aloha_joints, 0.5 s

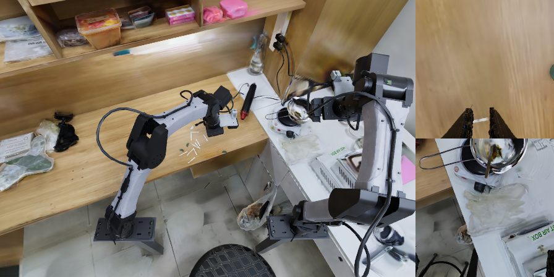R joints -14 78 100 -85 -5 -13, 276 -361 308, 45 -1 -89, -1 -100 1, 94. L joints -41 131 113 -58 1 39, 377 -26 68, 17 -18 -97, -98 -16 -14, 15. Camera -162 17 857, 54 -1 -84, -1 -100 0
[-0.724, 2.285, 1.977, -1.007, 0.021, 0.686, 0.16, -0.246, 1.361, 1.740, -1.485, -0.093, -0.227, 1.00]

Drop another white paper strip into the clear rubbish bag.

[-0.516, 2.464, 2.203, -1.256, -0.001, 1.041, 0.16, -0.246, 1.361, 1.740, -1.485, -0.093, -0.227, 1.00]
